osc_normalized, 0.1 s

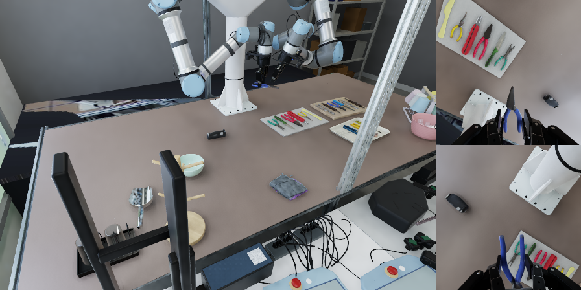R 312 -5 273, 0 0 -100, -55 83 0, 49. L 370 38 309, -28 -19 -94, 56 -83 0, 46. Camera 1445 -870 789, -74 38 -56, 45 89 0

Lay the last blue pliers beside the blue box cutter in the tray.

[0.012, 0.004, 0.066, 0.000, 0.000, 0.000, 0.80, 0.000, 0.000, 0.000, 0.000, 0.000, 0.000, -0.06]
